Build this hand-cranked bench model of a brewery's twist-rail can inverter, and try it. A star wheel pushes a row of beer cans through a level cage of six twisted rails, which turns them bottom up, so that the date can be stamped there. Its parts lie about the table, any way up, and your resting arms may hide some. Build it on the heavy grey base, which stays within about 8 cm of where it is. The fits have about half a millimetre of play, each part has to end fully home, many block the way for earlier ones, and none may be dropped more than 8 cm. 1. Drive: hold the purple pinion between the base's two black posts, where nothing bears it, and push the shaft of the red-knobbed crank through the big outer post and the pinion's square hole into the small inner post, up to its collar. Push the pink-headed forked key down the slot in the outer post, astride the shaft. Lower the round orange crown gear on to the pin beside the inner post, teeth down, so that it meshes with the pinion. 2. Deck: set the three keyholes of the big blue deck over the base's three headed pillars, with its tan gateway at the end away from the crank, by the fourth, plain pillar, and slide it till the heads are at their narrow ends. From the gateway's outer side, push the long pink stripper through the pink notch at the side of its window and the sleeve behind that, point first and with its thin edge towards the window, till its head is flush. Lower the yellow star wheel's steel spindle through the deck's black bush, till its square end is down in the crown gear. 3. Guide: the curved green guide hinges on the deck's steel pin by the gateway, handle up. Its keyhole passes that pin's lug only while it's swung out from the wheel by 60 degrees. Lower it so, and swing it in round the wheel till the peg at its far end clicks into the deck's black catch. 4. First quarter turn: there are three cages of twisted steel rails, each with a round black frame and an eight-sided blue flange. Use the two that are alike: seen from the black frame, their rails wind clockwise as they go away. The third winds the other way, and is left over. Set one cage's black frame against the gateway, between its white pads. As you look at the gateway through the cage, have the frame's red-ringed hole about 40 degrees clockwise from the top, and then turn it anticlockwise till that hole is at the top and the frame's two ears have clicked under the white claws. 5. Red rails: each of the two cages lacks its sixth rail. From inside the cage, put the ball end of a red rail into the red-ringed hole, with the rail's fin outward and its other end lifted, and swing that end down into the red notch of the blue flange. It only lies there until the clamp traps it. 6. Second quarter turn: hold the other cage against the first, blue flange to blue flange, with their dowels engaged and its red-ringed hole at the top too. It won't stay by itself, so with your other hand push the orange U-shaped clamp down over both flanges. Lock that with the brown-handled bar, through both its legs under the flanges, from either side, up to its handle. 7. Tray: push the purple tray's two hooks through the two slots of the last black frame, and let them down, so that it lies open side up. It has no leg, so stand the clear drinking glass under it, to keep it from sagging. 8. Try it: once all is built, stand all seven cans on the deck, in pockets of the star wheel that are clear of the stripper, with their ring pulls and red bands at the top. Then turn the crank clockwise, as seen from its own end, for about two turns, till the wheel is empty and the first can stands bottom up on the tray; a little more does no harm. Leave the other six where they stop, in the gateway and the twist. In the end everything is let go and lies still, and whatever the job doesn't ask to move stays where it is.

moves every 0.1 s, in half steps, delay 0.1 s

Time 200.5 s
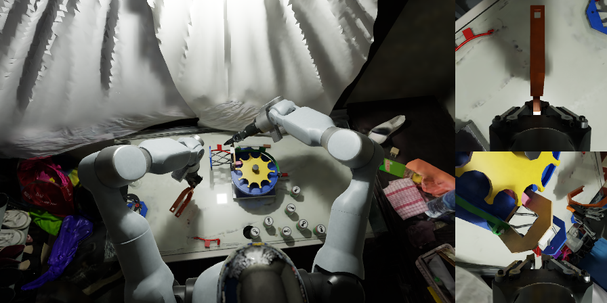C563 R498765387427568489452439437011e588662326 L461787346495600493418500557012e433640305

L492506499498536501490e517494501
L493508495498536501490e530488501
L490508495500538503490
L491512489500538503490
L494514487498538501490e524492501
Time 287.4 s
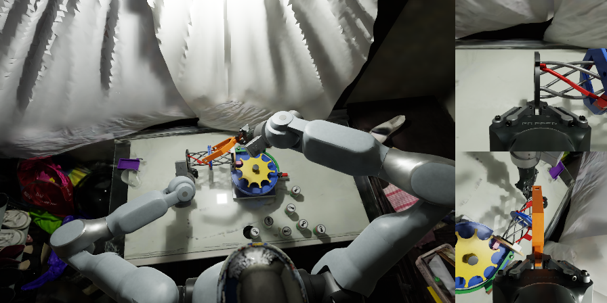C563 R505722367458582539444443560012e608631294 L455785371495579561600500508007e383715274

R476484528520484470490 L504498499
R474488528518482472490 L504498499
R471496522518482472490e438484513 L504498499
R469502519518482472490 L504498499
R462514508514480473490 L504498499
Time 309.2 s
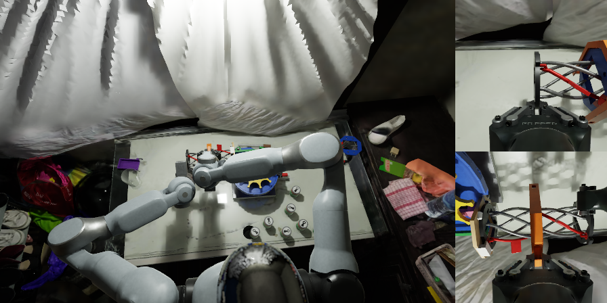C563 R483761378493575566400494495013e567668331 L455785371495579561600501507007e382712275

R503516500
R503520497
R503520497
R505518496
R505516496
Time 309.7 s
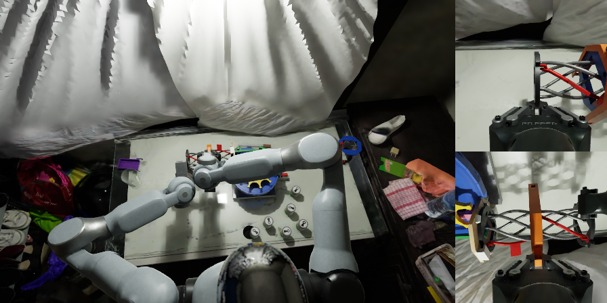C563 R483762378492574566400494496013e567670331 L455785371495579561600501507007e382712275

R500500500500500500490 L501496502
L501496502
L501496502
L501496502
R500502500500500500514 L501496502500500500514
R500502500500500500508 L501496502500500500510
R500502500500500500505 L501498502500500500507
L494502502
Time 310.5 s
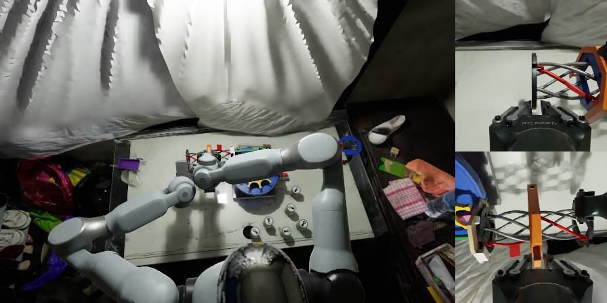C563 R482762378492575566400493496020e567669331 L456784371496579561600500507016e382712275

L493502501
L493502501
L493502501
R506480482 L494488490
R509458464 L495472475
R515438477495510507500 L497464469
R528432500490520513500 L497464469
R540436526489526517500 L496480480
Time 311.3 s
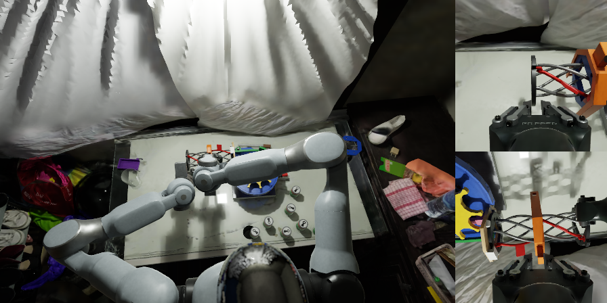C563 R486756372494578563400492501020e570666330 L457778366496579561600500507017e381710274

R541442533487528519500e545466485 L495496494
R545448538486532517500e538464483 L495506497
R545446544490532516500 L493506498
R546460542489530517500 L493506498
R544468539486530517500 L493506498
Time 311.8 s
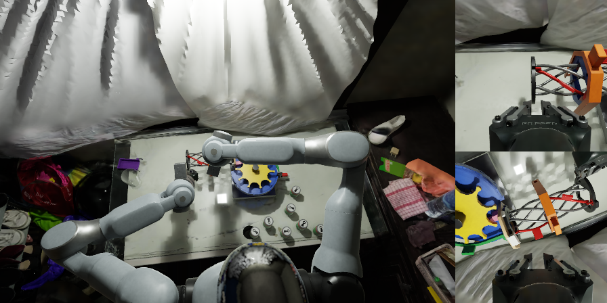C563 R496746376498585552406480528020e581661327 L457776365496579562600500507017e380709273

R546482539484532519500e531482487 L493506498
R545490538484530519500e528480487 L493506498
R553492544489530515500 L495504497e500488506
R549500542487532516500 L496504498e500486506
R547512537486532517500 L494502500
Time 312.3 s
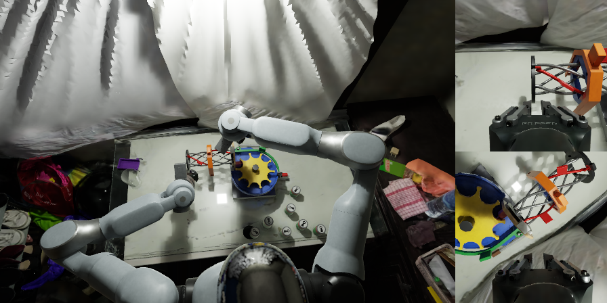C563 R506745383497592539421474555020e589661325 L457776365496579561600500507017e380708273

R548516538486532517500e525508495 L494502500
R548524538484530519500e522506495 L494502500
R552526543486530514500 L494502500
R553534541486532514500 L496502498
R551542538484532516500 L497502500
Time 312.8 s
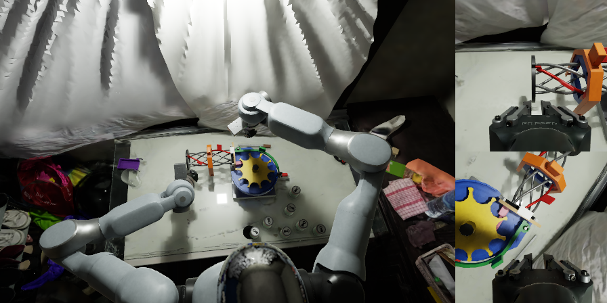C563 R516752390492596525443474578020e596666325 L457776365496579561600500507017e380708273

R532522528492520512500
R528524526493518511500e510510499
R529534528490522513500e507516502
R539532530492520506500 Le501488507
R535536526492518509500 Le501486507
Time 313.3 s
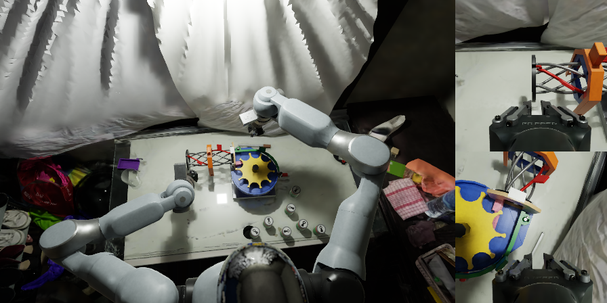C563 R524761395485597517462479590020e599673326 L457776365496579561600500507017e380707273

R530544527489520512500
R536548527491522511500
R533548527492520509500
R530550527491520511500
R534558528491520511500
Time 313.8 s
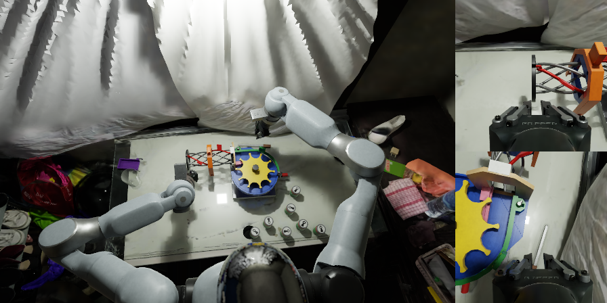C563 R530773400479597510478486597020e600682327 L457776365496579561600500507017e380706274

R522532523497514505500e495514504
R520532520497514505500e493512504
R523544525494514508500
R535558526491518508500
R527540519494514505500
